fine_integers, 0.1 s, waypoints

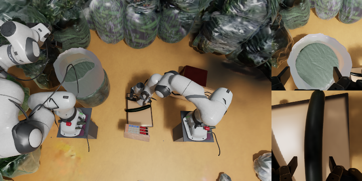R 325 -39 117, 1 1 -100, 100 -8 1, 68. L 354 532 907, 50 -1 -87, 1 -100 2, 88. Camera -299 -1 1665, 43 0 -90, 3 -100 2
32546,-3935,11735,-23056,-21317,-311,6847,35432,53200,90744,30189,217,8010,8840

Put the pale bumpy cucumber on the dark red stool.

32496,-3711,9602,-23208,-21200,38,6802,35433,53200,90746,30188,217,8010,8840
